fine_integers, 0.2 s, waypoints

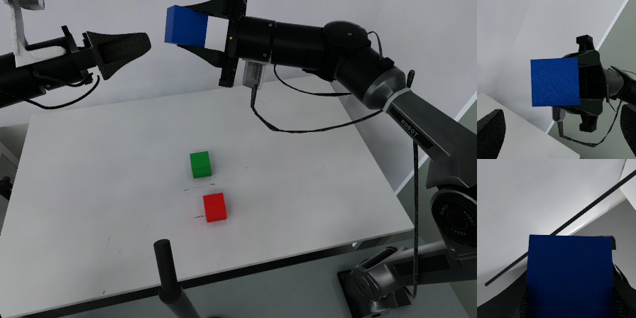R 320 -22 452, 41 91 4, -54 28 -79, 47. L 296 58 452, 32 -95 -3, -83 -29 48, 94. Camera -107 -14 700, 58 -11 -81, -19 -98 -1
31959,-2171,45167,-13173,7907,1828,4718,29589,5759,45161,15949,-6302,10657,9353

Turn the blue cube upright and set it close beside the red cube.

31903,-2087,45156,-13231,7844,1853,160,29746,5501,45180,15988,-6325,10653,9340
